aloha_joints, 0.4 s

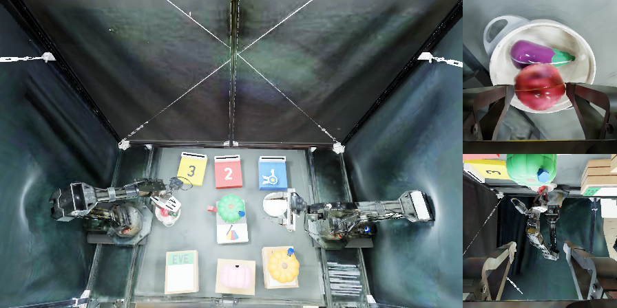R joints 0 -46 58 -60 8 59, 17 -140 281, 10 95 -28, -99 9 -5, 65. L joints 25 -17 53 -6 60 -33, 53 300 69, -14 8 -99, -49 -87 0, 56. Camera -227 4 1244, 44 0 -90, 1 -100 1
[0.432, -0.301, 0.920, -0.106, 1.054, -0.577, 0.86, 0.004, -0.811, 1.011, -1.041, 0.141, 1.023, 1.00]

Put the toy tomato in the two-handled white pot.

[0.425, -0.278, 0.939, -0.114, 1.031, -0.579, 0.68, 0.004, -0.811, 1.011, -1.041, 0.141, 1.023, 1.00]
